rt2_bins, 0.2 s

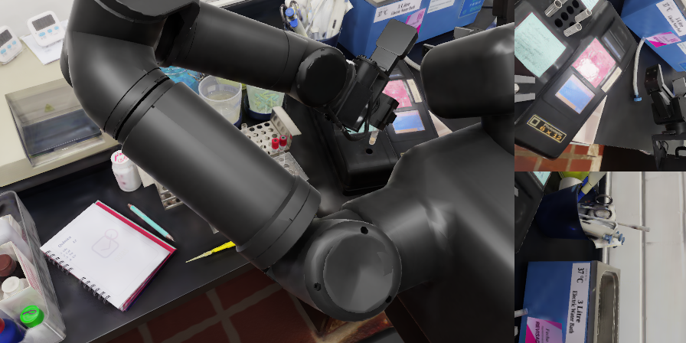R 461 -332 174, 93 24 -27, 25 -97 -1, 107. L 298 -80 176, 30 -64 -71, -91 -42 0, 11. Camera -143 362 714, 58 -25 -77, -39 -92 0

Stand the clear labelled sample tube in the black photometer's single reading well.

0 128 128 128 128 128 128 0 127 129 126 128 128 128 255
